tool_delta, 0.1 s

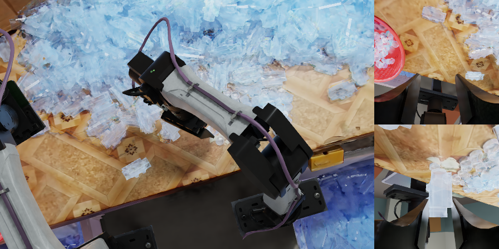R 54 974 172, 29 95 -12, 48 -4 88, 32. L -315 836 138, -21 94 27, 84 3 55, 51. Camera 1058, 0 98 18, 100 0 0

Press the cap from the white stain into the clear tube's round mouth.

R477497505503486499490 L504501494498504499500
